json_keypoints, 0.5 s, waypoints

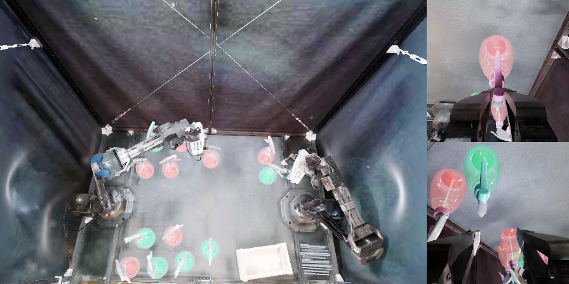R 142 -321 240, 18 45 -87, -87 49 7, 42. L 245 13 215, 3 -36 -93, 100 9 -1, 10. Camera -229 8 1245, 44 -2 -90, 2 -100 3
{"right": {"points": [120.1, -376.0, 344.4, 168.7, -336.5, 237.5, 115.1, -306.3, 242.1]}, "left": {"points": [242.0, 56.8, 326.6, 259.9, 14.5, 214.7, 230.0, 11.8, 215.0]}}

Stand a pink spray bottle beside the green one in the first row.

{"right": {"points": [144.9, -240.6, 379.1, 179.9, -198.3, 267.9, 119.5, -184.1, 271.7]}, "left": {"points": [182.0, -18.5, 346.1, 186.2, -64.2, 234.8, 166.3, -61.8, 234.9]}}
